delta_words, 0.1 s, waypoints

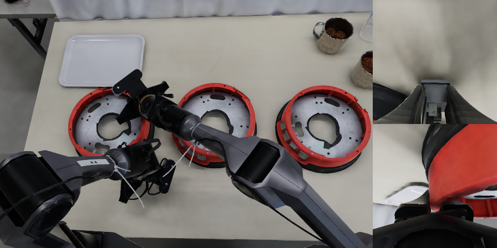R -197 793 414, -45 72 53, -77 0 -64, 11. L -197 831 205, -30 95 11, -32 0 -95, 19. Camera 853, -6 92 39, 100 7 0

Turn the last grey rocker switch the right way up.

R down 10 near 1 tipright 1 close 11 L right 10 up 6 near 2 tipaway 0 close 6
